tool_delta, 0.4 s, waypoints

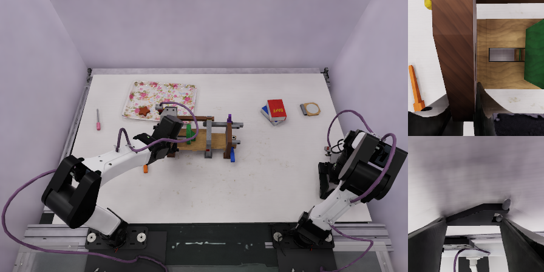R 463 941 334, -5 97 -25, 98 0 -20, 62. L -125 867 509, 0 70 71, 100 2 -2, 15. Camera 952, 0 85 53, 100 0 0

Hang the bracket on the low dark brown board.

R500500500500500500459 L494497481498500500523
